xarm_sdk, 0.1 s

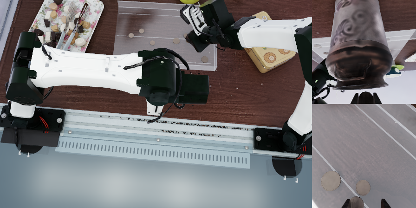R 340 -88 24, 42 42 -81, 75 -67 4, 35. L 127 16 175, 61 4 -79, 0 100 6, 17. Camera -166 5 817, 30 1 -95, 9 -100 2
right.set_servo_cartesian([339.7, -87.6, 23.7, 177.3, -36.3, 49.8])
right.set_gripper_position(311)
left.set_servo_cartesian([127.5, 16.2, 175.3, 175.9, 37.6, 177.3])
left.set_gripper_position(154)

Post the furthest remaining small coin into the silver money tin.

right.set_servo_cartesian([350.5, -71.3, 26.5, 179.6, -39.1, 48.9])
left.set_servo_cartesian([134.1, 10.8, 181.5, 179.6, 39.8, 178.7])
left.set_gripper_position(118)
